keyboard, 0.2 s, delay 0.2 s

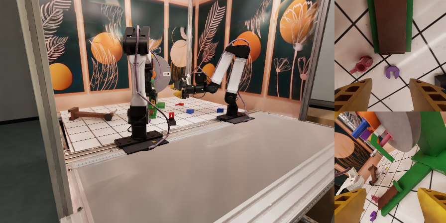R 42 181 1162, -95 12 29, 29 65 70, 69. L -112 242 1007, 0 99 12, 100 0 -7, 49. Camera 328, 0 26 96, 100 0 0

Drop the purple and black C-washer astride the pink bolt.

L> x1
